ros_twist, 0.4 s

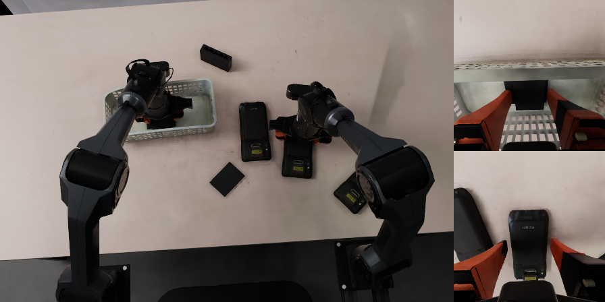R 311 -194 31, -1 0 -100, -19 -98 0, 77. L 402 140 22, 0 0 -100, 0 -100 0, 63. Camera 2 17 1105, 26 -3 -96, -10 -99 0

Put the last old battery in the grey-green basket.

right_twist: {linear: {x: 0.000, y: -0.001, z: 0.048}, angular: {x: 0.00, y: 0.00, z: 0.00}}
right_gripper: {position: 0.085}
left_twist: {linear: {x: -0.008, y: -0.007, z: 0.182}, angular: {x: -0.07, y: -0.20, z: -0.02}}
left_gripper: {position: 0.072}
